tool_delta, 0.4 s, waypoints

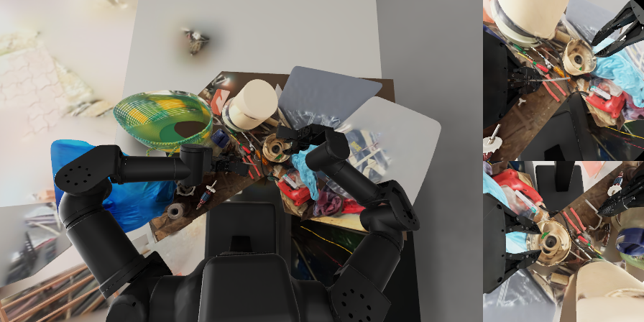R 216 815 198, -21 98 3, 14 0 99, 43. L -8 840 122, 44 88 15, -20 26 -94, 4. Camera 967, 0 99 15, 100 0 0

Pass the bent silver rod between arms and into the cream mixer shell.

R500500500500500500501 L494500479498500464496
